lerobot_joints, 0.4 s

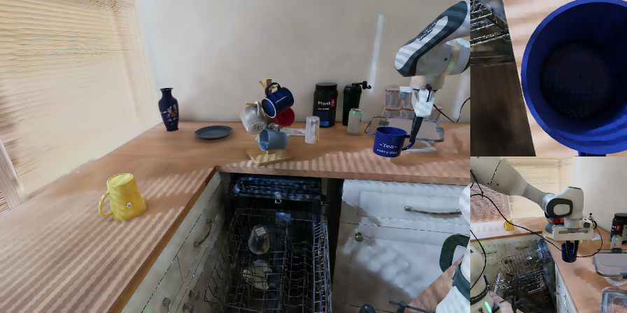R joints -10 -7 -36 -126 -3 122 -30, 357 -372 121, 2 3 -100, 51 -86 -1, 13. Camera -60 605 478, 79 -46 -40, -53 -85 -7
{"j1.pos": -10.5, "j2.pos": -7.1, "j3.pos": -35.7, "j4.pos": -126.0, "j5.pos": -2.6, "j6.pos": 122.0, "j7.pos": -30.1, "grip.pos": 16}

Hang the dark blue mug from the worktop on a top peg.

{"j1.pos": -12.7, "j2.pos": -1.1, "j3.pos": -34.3, "j4.pos": -119.0, "j5.pos": 9.4, "j6.pos": 119.0, "j7.pos": -17.7, "grip.pos": 0}
